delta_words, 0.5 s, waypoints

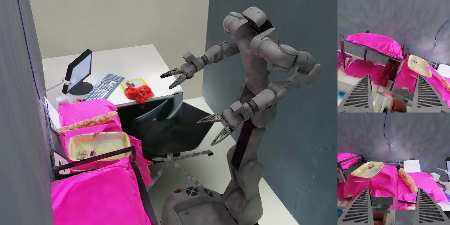R -15 1070 1870, -86 36 -36, -39 -1 92, 119. L 172 1076 1400, -87 36 -33, -45 -32 84, 119. Base. Camera 1276, 0 56 83, 100 0 0

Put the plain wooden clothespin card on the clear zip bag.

R down 1 tipaway 0 L right 0 B518483500
